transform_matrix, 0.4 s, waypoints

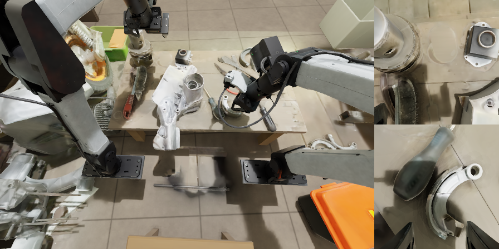R 226 -157 83, 20 29 -94, 87 -49 3, 46. L 437 160 199, 45 0 -89, 0 -100 -1, 97. Camera -89 2 551, 43 4 -90, 4 -100 -2
right matrix: 0.451 0.870 0.200 0.226 0.820 -0.492 0.291 -0.157 0.351 0.033 -0.936 0.083; gripper: 0.046
left matrix: 0.891 -0.001 0.455 0.437 -0.003 -1.000 0.004 0.160 0.455 -0.005 -0.891 0.199; gripper: 0.097

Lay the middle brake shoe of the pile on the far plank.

right matrix: 0.447 0.882 0.151 0.218 0.832 -0.472 0.292 -0.157 0.329 -0.005 -0.944 0.072
left matrix: 0.894 0.001 0.448 0.437 0.000 -1.000 0.003 0.159 0.448 -0.003 -0.894 0.200; gripper: 0.098
